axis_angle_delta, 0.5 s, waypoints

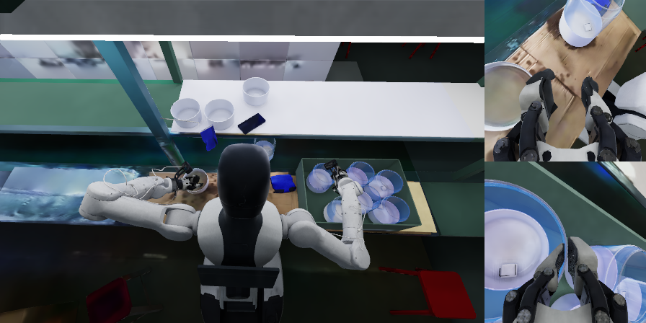R 413 -564 206, 81 -6 -59, 29 -83 48, 4. L 284 253 256, 37 -74 -56, -75 -59 29, 33. Camera -184 -25 1356, 49 3 -87, 3 -100 -1

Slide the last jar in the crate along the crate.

right position: -1.4 0.8 0.7; rotation: 0.01 -0.34 0.94 1.1; gripper: 0.0
left position: 0.0 0.0 0.0; gripper: 3.4
